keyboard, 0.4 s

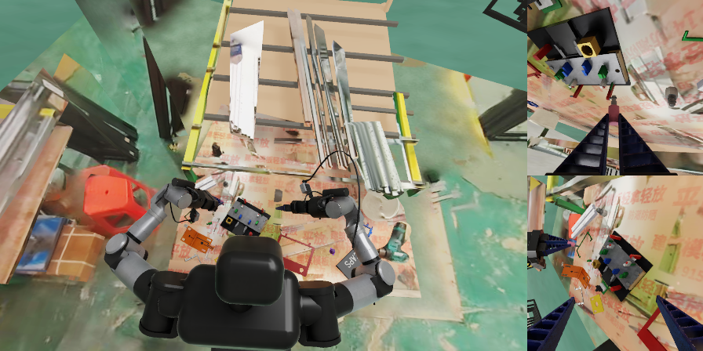R 115 1154 371, -68 68 26, 73 67 16, 102. L -189 1230 427, 49 86 16, -67 25 70, 14. Camera 1379, 1 91 42, 100 -1 0

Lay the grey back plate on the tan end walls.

R> a3 f1 s2 q1 L> d37 f62 w8 i11 e12 j7 x13
